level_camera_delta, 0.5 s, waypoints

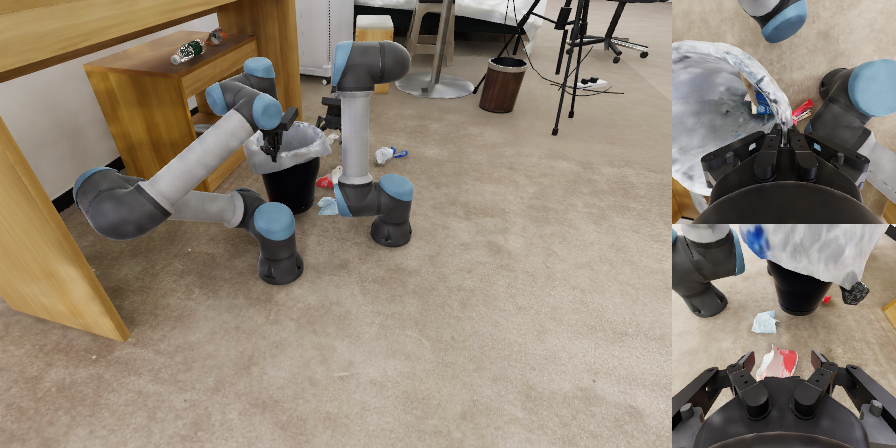R -27 697 1413, -20 75 -63, -96 -1 29, 85. L -195 571 1051, 4 99 13, -27 13 -95, 7. Camera 885, 0 63 78, 100 0 0

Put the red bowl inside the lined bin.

R549575513493538503501 L500500500500500500493
